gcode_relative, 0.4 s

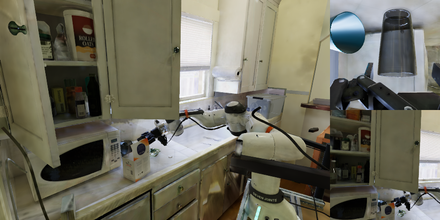R 767 -32 121, 50 78 -38, -84 54 0, 86. Camera 1 806 632, 53 -81 -24, -84 -55 0

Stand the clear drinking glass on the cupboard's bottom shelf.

G91 G1 X23.5 Y39.9 Z-7.1 A0.0 B0.0 C0.0 S86.4
